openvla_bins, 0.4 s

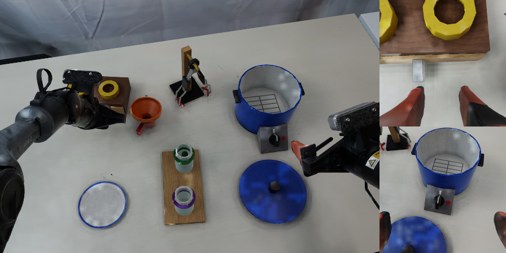R 247 21 626, -27 -28 92, 94 -29 18, 99. L -220 -23 814, 4 6 100, 99 10 -5, 31. Camera 743, 0 -52 -86

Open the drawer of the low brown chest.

128 128 128 128 128 128 255 117 126 141 120 127 124 81
